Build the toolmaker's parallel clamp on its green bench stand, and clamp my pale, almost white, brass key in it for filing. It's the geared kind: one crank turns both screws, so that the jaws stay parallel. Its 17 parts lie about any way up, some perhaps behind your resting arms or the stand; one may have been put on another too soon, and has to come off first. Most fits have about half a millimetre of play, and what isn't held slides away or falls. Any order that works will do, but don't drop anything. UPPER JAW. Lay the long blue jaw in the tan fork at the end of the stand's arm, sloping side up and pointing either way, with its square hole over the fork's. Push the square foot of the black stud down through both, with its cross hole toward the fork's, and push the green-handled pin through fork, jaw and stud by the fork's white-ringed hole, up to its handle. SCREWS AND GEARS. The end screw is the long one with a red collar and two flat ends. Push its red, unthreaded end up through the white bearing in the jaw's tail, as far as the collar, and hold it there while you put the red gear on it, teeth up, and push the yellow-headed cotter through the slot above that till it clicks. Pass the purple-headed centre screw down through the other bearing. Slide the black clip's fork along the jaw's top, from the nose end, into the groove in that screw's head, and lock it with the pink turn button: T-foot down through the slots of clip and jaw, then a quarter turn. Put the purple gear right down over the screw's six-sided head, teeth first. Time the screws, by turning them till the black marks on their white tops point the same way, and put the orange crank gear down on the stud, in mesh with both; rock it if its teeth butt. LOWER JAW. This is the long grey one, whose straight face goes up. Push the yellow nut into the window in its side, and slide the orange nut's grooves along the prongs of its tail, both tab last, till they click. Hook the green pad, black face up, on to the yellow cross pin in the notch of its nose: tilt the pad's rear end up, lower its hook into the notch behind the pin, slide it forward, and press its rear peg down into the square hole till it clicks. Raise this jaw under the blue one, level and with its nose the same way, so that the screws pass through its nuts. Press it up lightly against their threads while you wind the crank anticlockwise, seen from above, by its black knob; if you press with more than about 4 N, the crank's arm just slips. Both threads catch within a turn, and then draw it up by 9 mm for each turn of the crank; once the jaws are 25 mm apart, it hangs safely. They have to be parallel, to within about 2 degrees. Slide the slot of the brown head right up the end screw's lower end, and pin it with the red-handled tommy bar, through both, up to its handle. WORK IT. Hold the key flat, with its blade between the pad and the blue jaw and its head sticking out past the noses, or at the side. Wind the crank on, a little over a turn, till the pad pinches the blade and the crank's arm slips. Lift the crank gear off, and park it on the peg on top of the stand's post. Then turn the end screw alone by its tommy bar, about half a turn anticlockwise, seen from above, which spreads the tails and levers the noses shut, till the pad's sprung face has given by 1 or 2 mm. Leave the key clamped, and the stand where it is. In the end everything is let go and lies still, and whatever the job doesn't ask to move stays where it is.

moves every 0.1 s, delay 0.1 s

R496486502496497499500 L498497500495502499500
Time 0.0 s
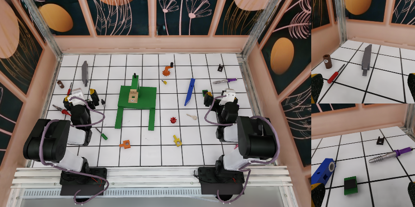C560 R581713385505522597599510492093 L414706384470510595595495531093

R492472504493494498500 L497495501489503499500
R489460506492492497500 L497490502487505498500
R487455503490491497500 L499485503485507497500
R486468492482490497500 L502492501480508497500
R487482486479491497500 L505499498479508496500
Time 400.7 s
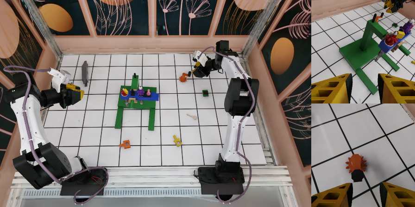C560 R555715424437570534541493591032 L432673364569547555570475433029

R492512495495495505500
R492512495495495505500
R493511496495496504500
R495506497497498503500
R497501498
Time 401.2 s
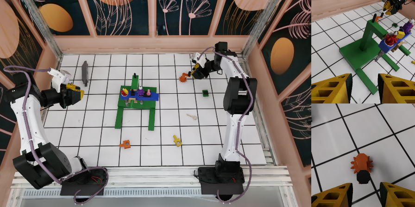C560 R553719423434570528538498593032 L432673364569547555570475433029

R498498499
R499498499
hold
hold
R492506503500498500516
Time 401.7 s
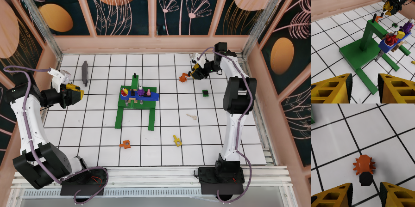C560 R553719422433569527537500593032 L432673364569547555570475433029

R485512505500496500516
R481516507500495499508
R486514506500497499500
R491513505
R495510506
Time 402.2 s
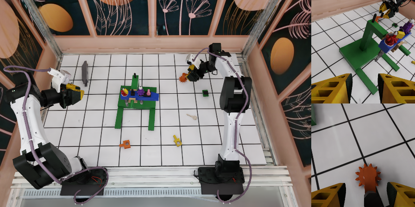C560 R547722423432569523532500595047 L432673364569547555570475433029

R496512507
R495513507
R495514508
R496515509
R496515510
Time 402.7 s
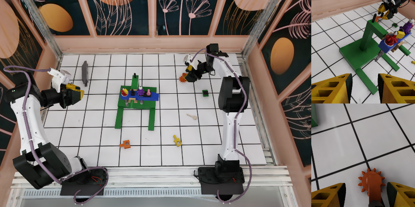C560 R545723423431569522531501595047 L432673364569547555570475433029

R497514510
R497514510
R499511509
R501510509
R502509508
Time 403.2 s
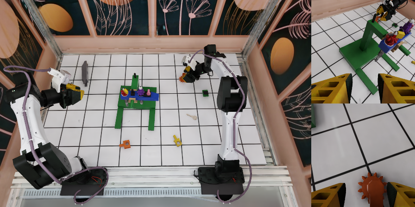C560 R543725423431569522531501595047 L432673364569547555570475433029

R503509508
R503509508
R503509507
R503508506
R503506504
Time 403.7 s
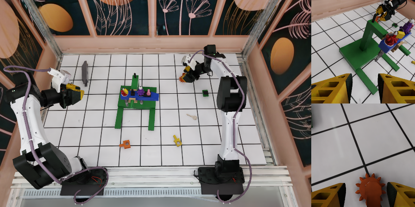C560 R542726424431569523532501595047 L432673364569547555570475433029

R503504503
R502504501
R502503500
R501502499
hold
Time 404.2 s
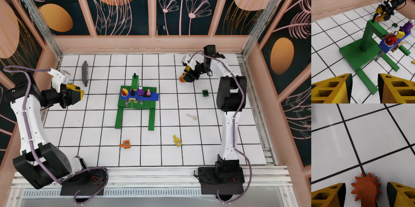C560 R543727426432569524533499594047 L432673364569547555570475433029

hold
hold
R500500499499499501460
R500500499499499501460
R500500499499499500473
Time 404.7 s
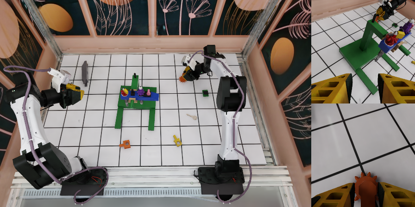C560 R543728426432569524533499594022 L432673364569547555570475433029

R500500499499499500483
R500500499499499500483
R500499499500500501483
hold
hold
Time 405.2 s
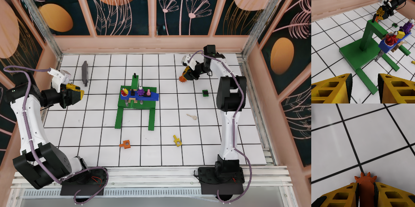C560 R543728426432569524533499594018 L432673364569547555570475433029

R500500498
R500500498
R500500498
R500500498
R500500498
R500500498
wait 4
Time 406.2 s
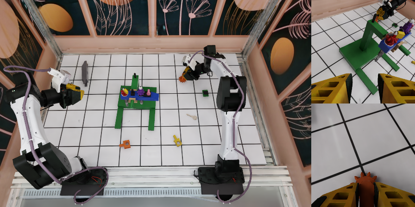C560 R543728426431568524533500594018 L432673364569547555570475433029

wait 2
R499477498
R497454498
R481438496500499498490
R465424497501498498490
R466437497503499499490
R461441489501499499490
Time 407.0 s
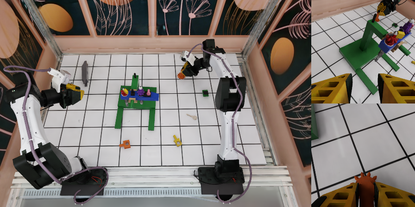C560 R538717425431569522531501595018 L432673364569547555570475433029

R461444484
R459431484
R468437490504502499490
R468436485504503499490
R469431480503504499490
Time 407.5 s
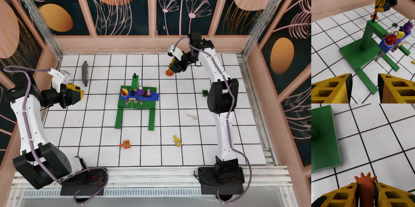C560 R521705420431570516528506596018 L432673364569547555570475433029

R465424476504505499490
R472432480506504500490
R472434474505505500490
R474435470504507499490
R471427465505508499490
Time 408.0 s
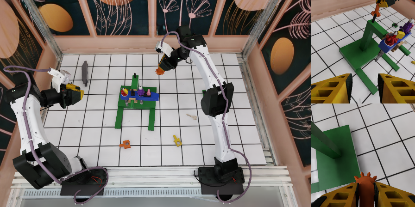C560 R508691412432572514529508595018 L432673364569547555570475433029

R477433472507507501490
R477434468507507501490
R480439464506510500490
R476436459507512500490
R476441458507511501490
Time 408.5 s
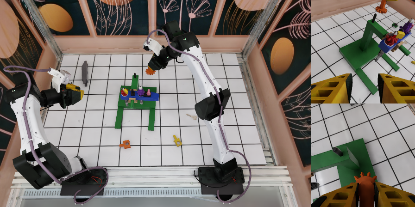C560 R495677400435574518534507594018 L432673364569547555570475433029

R481445462508510503490
R489453472508511503490
R490457482509511504490
R489458491511510505490
R489461492511508506490
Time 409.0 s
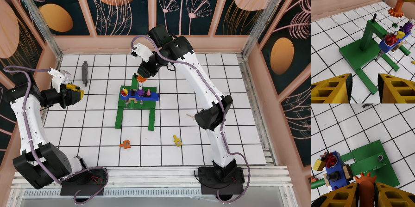C560 R486668384439577520540508591018 L432673364569547555570475433029

R491461492512507506490
R494458493513506507490
R492455493513506508490
R491455493513505509490
R492457495513505509490
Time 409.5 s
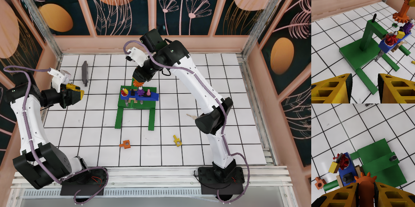C560 R483667378441578522543507590018 L432673364569547555570475433029

R493460495512505508490
R494459497512505508490
R494459497511504509490
R495461496511503509490
R495463495510503509490
